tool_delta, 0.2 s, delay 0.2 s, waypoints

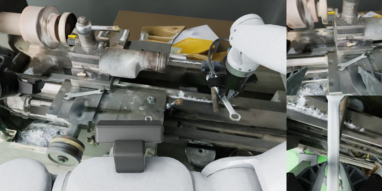R 272 572 509, 5 99 13, 99 -7 10, 19. L -321 498 500, 19 59 78, 97 1 -25, 78. Camera 676, 1 74 67, 100 -2 0

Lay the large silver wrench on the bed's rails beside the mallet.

R557590538501511519481
